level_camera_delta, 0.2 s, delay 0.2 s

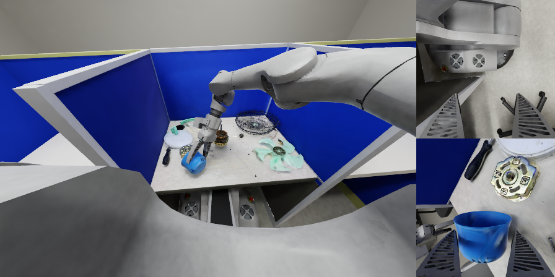R -73 487 393, -39 82 -41, 54 57 62, 119. L -246 634 77, 1 99 16, -6 16 -99, 119. Base. Head 4 42. Camera 557, -2 66 75, 100 3 0

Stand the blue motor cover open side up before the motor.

R497505497500500500499 L500500500 B500500500
